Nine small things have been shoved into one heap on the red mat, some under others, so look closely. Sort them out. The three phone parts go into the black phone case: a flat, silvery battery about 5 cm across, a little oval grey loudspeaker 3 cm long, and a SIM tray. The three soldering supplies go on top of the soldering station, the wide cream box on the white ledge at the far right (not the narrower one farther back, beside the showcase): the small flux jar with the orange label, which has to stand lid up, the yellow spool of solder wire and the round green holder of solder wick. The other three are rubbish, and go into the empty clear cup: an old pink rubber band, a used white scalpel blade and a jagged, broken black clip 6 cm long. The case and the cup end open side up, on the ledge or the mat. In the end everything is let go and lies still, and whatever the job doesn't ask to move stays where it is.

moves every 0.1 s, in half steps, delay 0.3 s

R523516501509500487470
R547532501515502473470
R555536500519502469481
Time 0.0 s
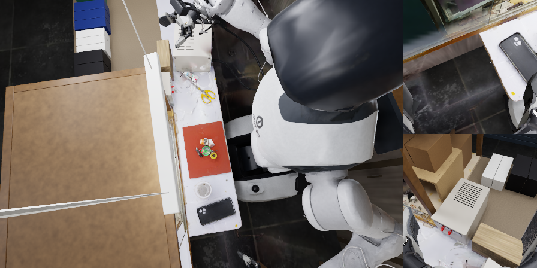C576 R462685395417524449448499585121e582701401 L523715180420557517524503597120e636681218

R557538501520500467500
R552536500517500470500
R544530501515502476500
R534522500513500482500
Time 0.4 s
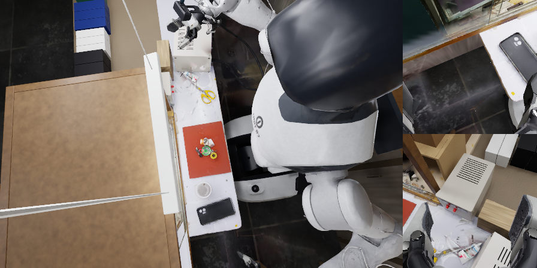C576 R471692395423544454449500586091e589696404 L523715180420557517524503597120e636681218

R518510500506500490500e515472516
R516510500505500491500e515470516
R520514498508500488500
R518512500506500490500
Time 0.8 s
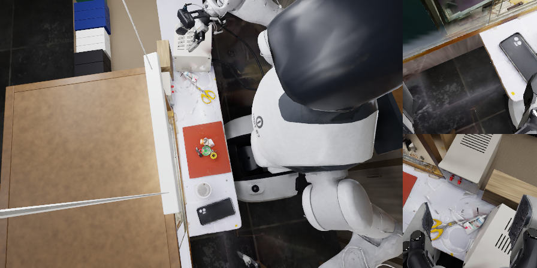C576 R479697395431559459449500586091e593691407 L523715180420557517524503597120e636681218

R514508499504500493500
R513508500504500493500
R511508499505500494500e511474512
R511506499505500494500e512470513
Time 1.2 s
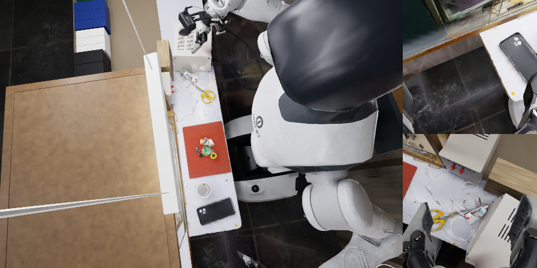C576 R482699395435565461449500586091e596686409 L523715180420557517524503597120e636681218

R513508500505500491500
R507506501
hold
hold
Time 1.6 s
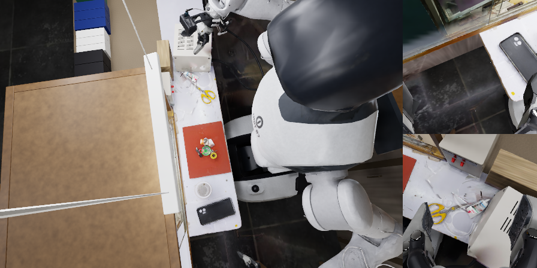C576 R485701395438570464450500586091e598682411 L523715180420557517524503597120e636681218

hold
hold
R501506490500496500500 L498502512498506499470
R500514479501490498500 L497504521498514499470
R499518473501488498500 L495504527498516499480e510466469
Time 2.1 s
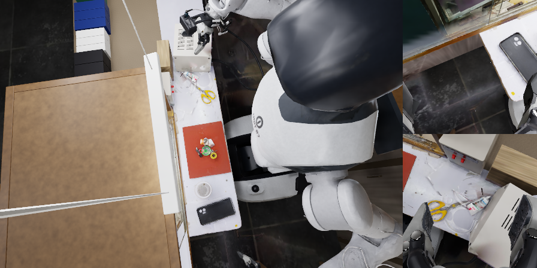C576 R485702395439571464450500586091e598681411 L523715180420557517524503597120e636681218

R498516475500488500500 L495504527498516499500e513456464
R499516476500490500500 L501510527500516494500
R498516477501490498500e494490510 L499508528498516496500
R498516475501488498500e492488512 L498506527497516497500
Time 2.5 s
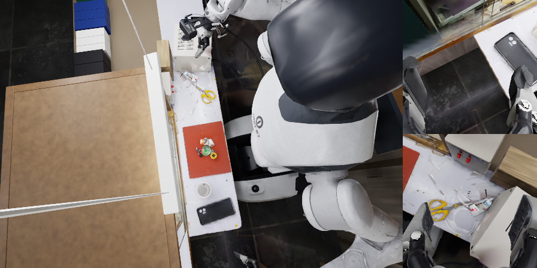C576 R485704392442571461445500583091e597681412 L522715184421557523532505595091e636678215

R499518473501488498500 L497504529497516497500e503456463
R499518476501490498500 L494502529498516499500e503446453
R498516477500490500500 L501510530500516494500
R498514475500488500500 L499510526498514496500
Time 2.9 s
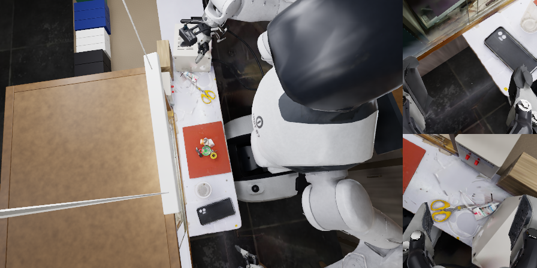C576 R485707387445572457438500579091e596680414 L522716190426559531542505591090e637674210

R498516475501488498500 L498506527498516496500
R498516475501490498500 L495504530498516499500e491456458
R498516475500490500500 L494504529498516499500e489446454
R499514476500490500500 L502510528500516494500
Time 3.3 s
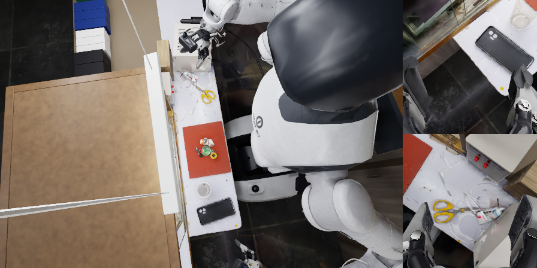C576 R485710383449573454433500574091e594680415 L522717194430561537550505586090e637668204

R499514476500490500500 L499508526498516496500
R501514474500490500500 L499506526497516497500e482466466
R502514473501490498500 L497504529498516499500e480456462
R502514473501488498500 L501508530498518496500
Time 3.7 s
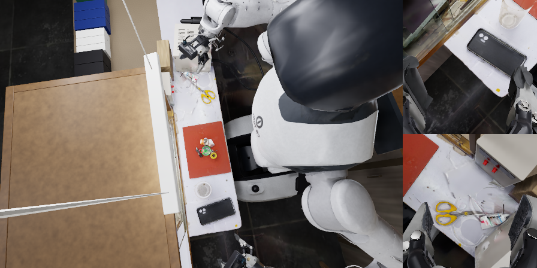C576 R485714377453573451427500569091e592680416 L521718200436563545561505579090e634660196

R501510474500488500500 L499506526498516496500
R502510476500490500500 L498506524498514496500e475472471
R504512474500492500500 L496504526498516499500e472468468
R503512471500490500500 L499506528497516497500
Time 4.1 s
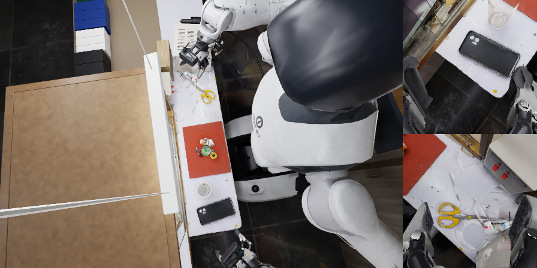C576 R485717372457574448422500563091e589679418 L520719206443564551569505572090e630655190

R505510470500490500500e484490513 L498506527498516496500
R505508473501490498500e484490513 L499506526498516496500
R508510472501490498500 L498506524498516499500
R505510473500492500500 L496504526498516499500
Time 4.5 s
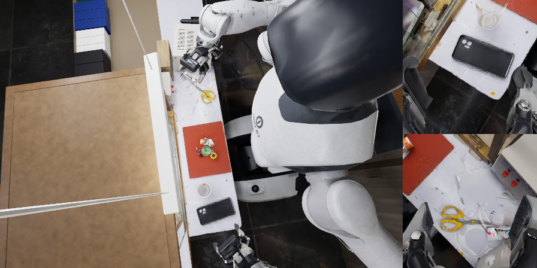C576 R486719367461574446419500559091e587680418 L519719210448566555576505565090e626651185

R506508471500492500500 L495504527498516499500e467480474
R506508471500490500500 L495504527497516497500e464480475
R505506473500490500500 L499506526498514496500
R506506474500492500500 L498504524500514497500
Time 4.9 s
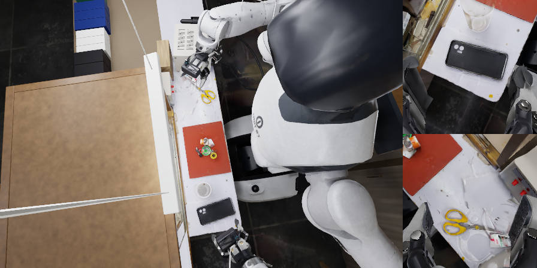C576 R487721361465575444415500553091e585678420 L519720216457567560584505555090e620650181

R508506472500492500500 L498504527498516499500
R508506470500492500500 L496504526497516497500
R508506470500490500500 L497504529497516497500
R508506472500492500500 L496504526498516499500
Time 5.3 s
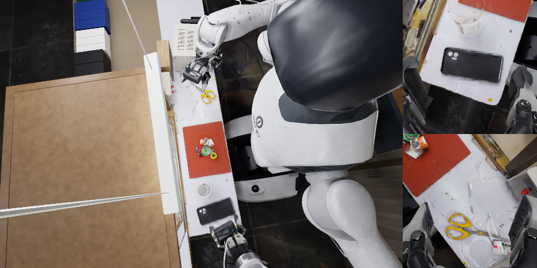C576 R489723356469575442412500548091e582678421 L518721221464569563589504546090e613647177

R506506474502492501500 L498504524498516499500
R509504471499492502500e484490510 L495504525497516497500
R509504471499492502500e481490510 L496504526497516497500
R512508473501492498500 L496506526498516499500
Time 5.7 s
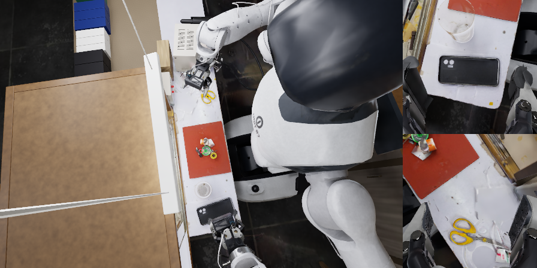C576 R490724351472575440410501543091e579678422 L518722226472570566593503537090e607645174

R509506474501492498500 L496506523500514497500
R508504472500492500500 L496504523500514497500
R509504471500492500500 L495504525498516499500
R509504471500492500500 L496504526497516497500
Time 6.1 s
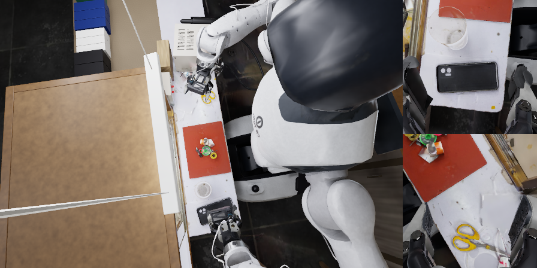C576 R492726345476575439407500538091e576676424 L517723232481571568597502525090e597643171

R509504471500492503500 L496504526497516497500
R509504474500492503500 L496506523498514499500
R511504472500492500500 L497504513498508499500
R508504472500492500500 L500504503
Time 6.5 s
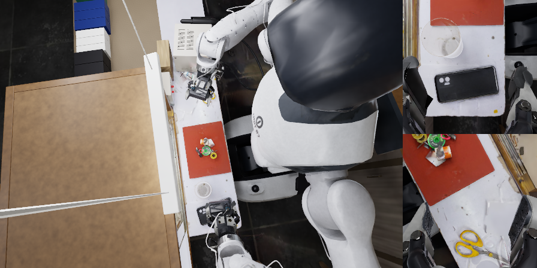C576 R494727340479575438405500532091e571675425 L517724237490572568599500514090e588640169

R508504472500492500500
R508504472500492500500
R509504474500492500500
R509504474500492500500
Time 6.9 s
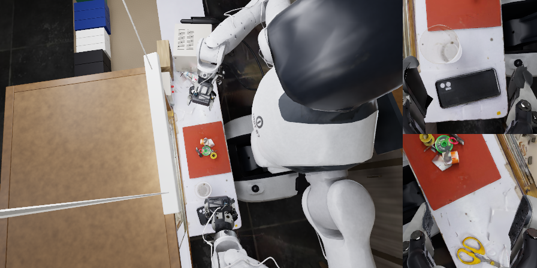C576 R496728335482576437404500527091e567674426 L516724240494573568600500509090e583639169

R508504472502492501500
R508504472502492501500
R508504472500492500500e486524488
R506502474499494502500e490528487
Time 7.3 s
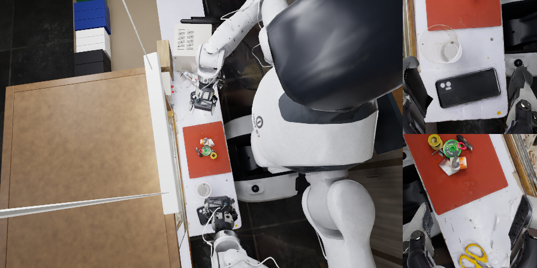C576 R499729329486576436402501522091e561674427 L516724240494573568600500509090e582639169

R506502471499494502500
R509504471500492500500
R508502470499492502500
R506504471499492502500
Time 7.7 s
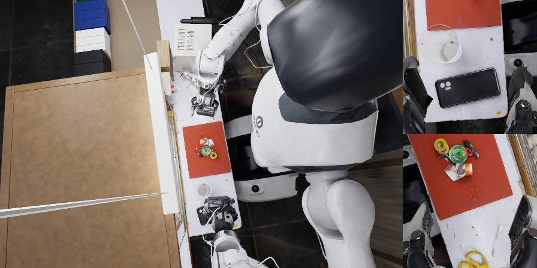C576 R500730324489576436401500517091e558678425 L516724240494573568600500509090e582639169

R508504472500494500500
R508504472500494500500
R506504471500492500500
R506504471500492500500
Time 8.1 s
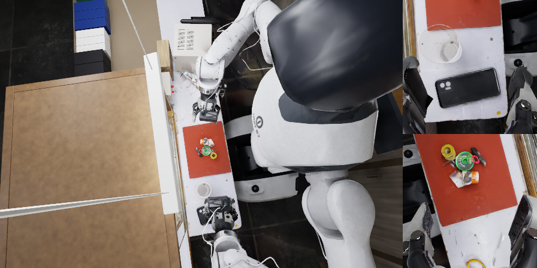C576 R503731319493576436401500512091e556684421 L516724240494573568600500509090e582639169

R508502470499492502500
R508504472499492502500
R508504475500494500500
R508504475500494500500
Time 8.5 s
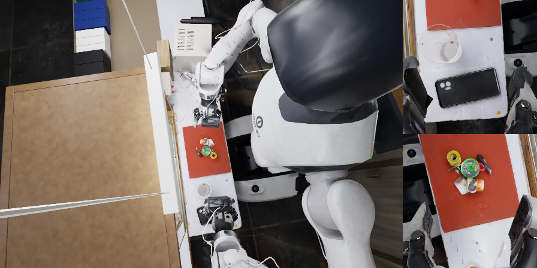C576 R504732314496577436400500507091e553688418 L516724240494573568600500509090e582639169

R506504474498494499500
R507504477500494500500
R505502478500494500500
R506502481 Le494490500
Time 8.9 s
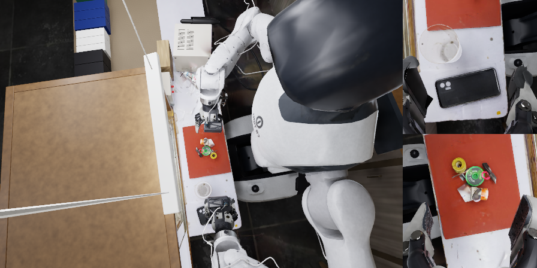C576 R506733308499576436400500502091e551693413 L516724240494573568600500509090e582639169

R503502484500496500500 Le494490500
R503502487 L496496499
R503502487500496500500 L497496500
R503502487
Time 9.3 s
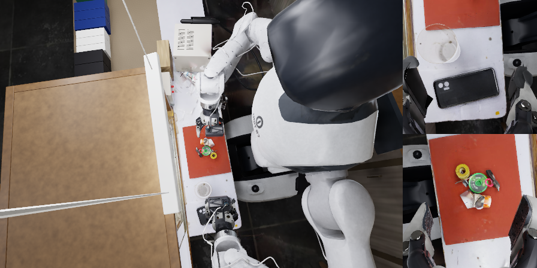C576 R508734305501577436400500498091e550696410 L517725240494573568600499509090e582638169

R502502488499496502500
R502502488
R502502488500498500500
R502500488
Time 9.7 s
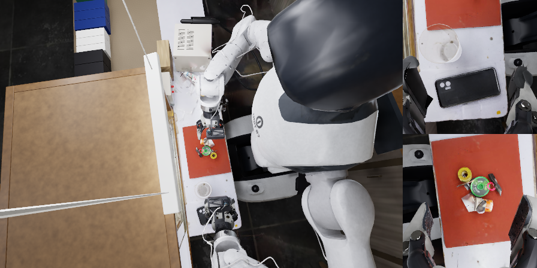C576 R508735302503577436400500496091e549698408 L516725239494573568600500509090e582638169

R502500488500496500500
R503502490
R503502490
R503502490500498500500
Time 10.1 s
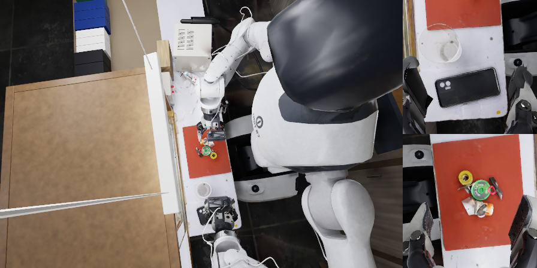C576 R509735301504577436400500494091e548699406 L516724239494573568600500509090e582637169

R502502488
R501502490500496500500
R501502490e484496500
R501500493e487494502
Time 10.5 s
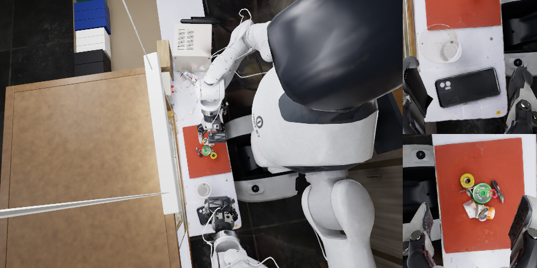C576 R510735299505577436400500492091e547700405 L516724239494573568600500509090e582637169

Le494490500
Le494490500
hold
hold
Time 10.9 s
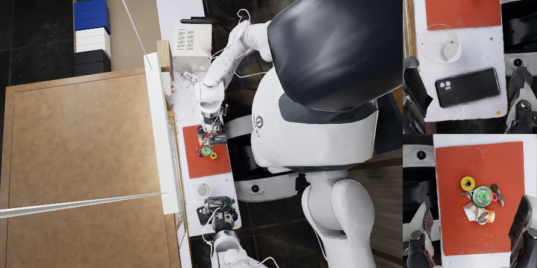C576 R510736297506577436400500491091e545700404 L516724239494573568600500509090e582637169

hold
hold
hold
hold
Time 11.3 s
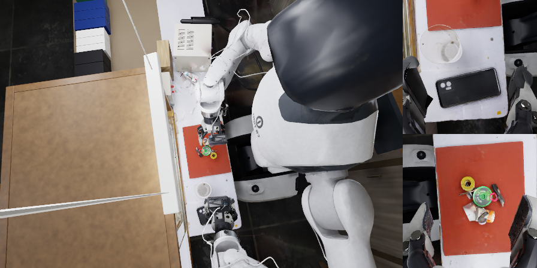C576 R510736297506577436400500491091e545700404 L516724239494573568600500509090e581636169

hold
R503514497510490503460
R505526491521478510460
R506528484524474512467
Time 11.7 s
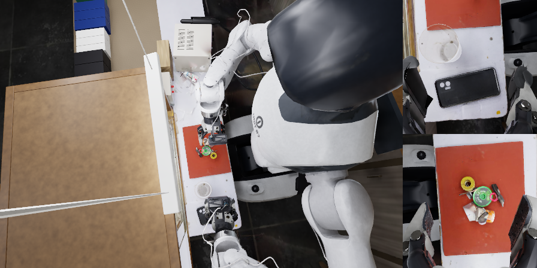C576 R510736297506577436400500491091e545701404 L516724239494573568600500509090e581636169

R504528483524474512486e437498462
R503528484524474512495e430490464
R500530487525474514500
R503528484524472512500
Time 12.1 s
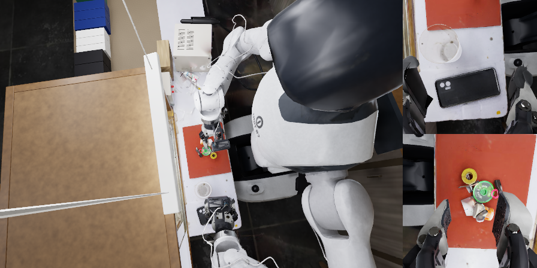C576 R511741296509586449403497477048e538703398 L516724239494573568600500509090e581636169

R506528484524472512500e442490451
R506528484524474512500e425470455
R503530487525474514500
R499516492515482510500
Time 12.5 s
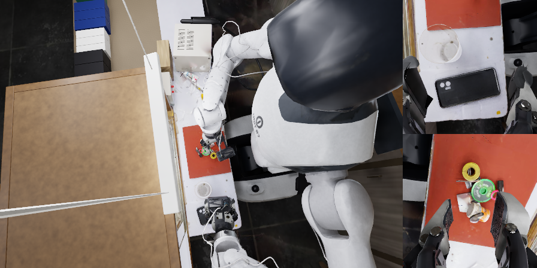C576 R512748294510594468409495458045e527702389 L516724239494573568600500509090e581636169

R499514492512484508500e455470470
R501518493515484507500e449464462
R499516492516484509500
R498508493509490505500
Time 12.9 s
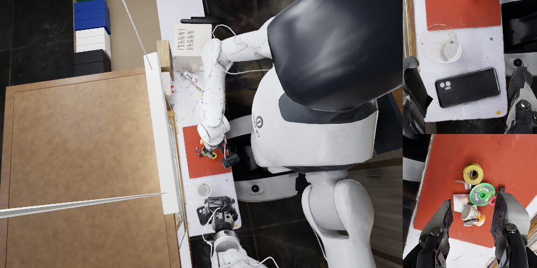C576 R513753292507598482417496445045e515697381 L516724239494573568600500509090e581636169

R500508494507492504500
R501510496509490505500e467468471
R502510494509488505500e463464466
R497510495509488508500
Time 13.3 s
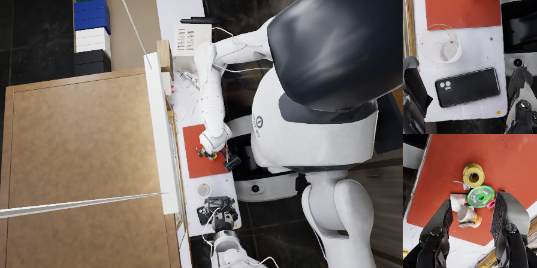C576 R513756291504600491422498438045e508692375 L516724239494573568600500509090e581636169

R500510494510490506500
R502506494507492504500e478472471
R501502496e479472485
R493498499
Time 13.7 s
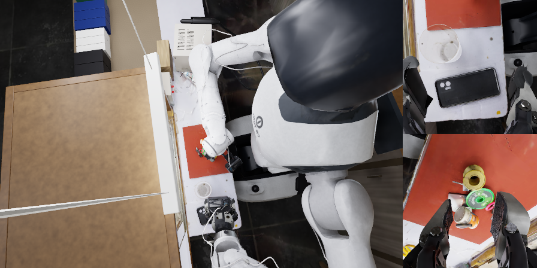C576 R514758291501600498426500432045e503687369 L516724239494573568600500509090e581636169

hold
hold
R503500497
hold
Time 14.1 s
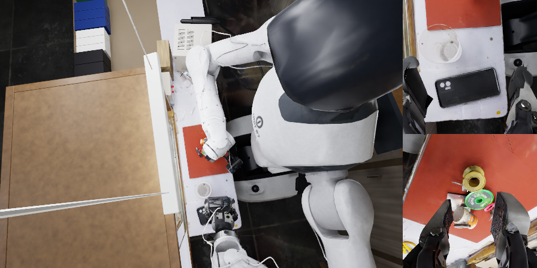C576 R514759290500600501428501431045e501684366 L516724239494573568600500509090e581636169

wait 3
R498520499
R498540499
R503550503
R506550502e492488488
R505538504e485478484
R493524505
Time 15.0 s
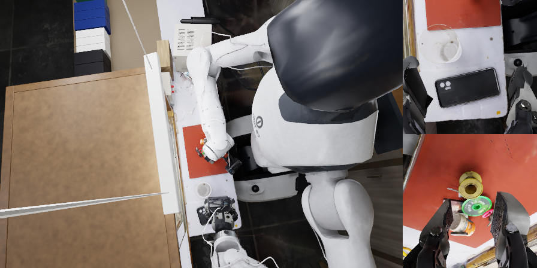C576 R513764290500600500428500430045e501685365 L516724239494573568600500509090e581636169

R496512502500500500460
R500504500500500500460
R502502501500500500469
R500502503500500500471
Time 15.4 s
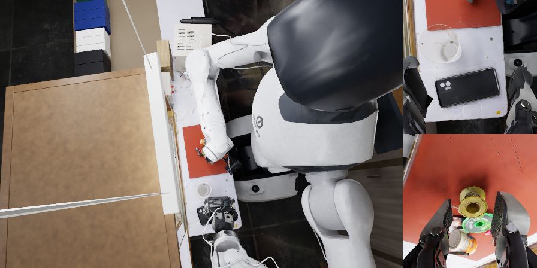C576 R514771290500600500428500430038e501684363 L516724239494573568600500509090e581636169

R500502503500500500471
R500500503500500500471
R500474503
R502448501
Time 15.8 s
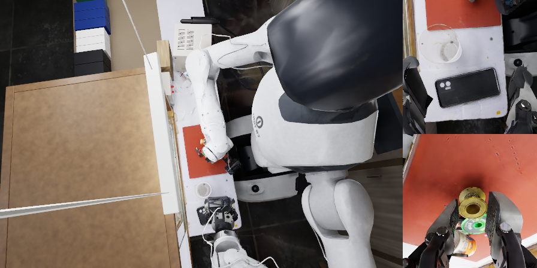C576 R514771290500600500428500430031e500683363 L516724239494573568600500509090e581636169

R497430495e471446497
R494430495e467436493
R490456497
R494484498
hold
